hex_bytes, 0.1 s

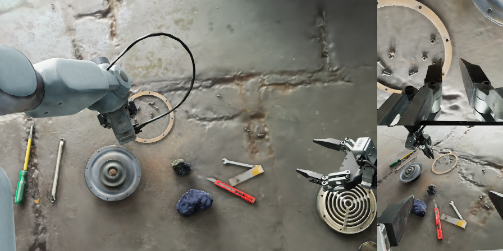R 251 1094 201, -81 46 35, 53 33 78, 86. L -169 1294 320, 0 100 0, -91 0 -41, 20. Camera 1332, 0 97 24, 100 0 0

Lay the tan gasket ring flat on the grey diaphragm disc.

80080080080080080024880680684F800800800CF0
